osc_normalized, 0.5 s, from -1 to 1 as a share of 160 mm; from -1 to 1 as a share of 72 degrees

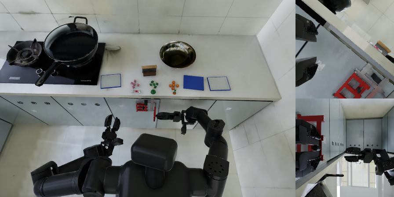R 434 -38 -160, 1 100 2, 0 -2 100, 14. L 395 275 -110, 99 -9 -5, -10 -63 -77, 36. Camera -13 26 961, 47 1 -88, 3 -100 0

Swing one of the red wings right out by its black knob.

[0.008, 0.004, 0.004, 0.000, -0.003, 0.005, 1.00, 0.000, 0.000, 0.000, 0.000, 0.000, 0.000, 0.13]
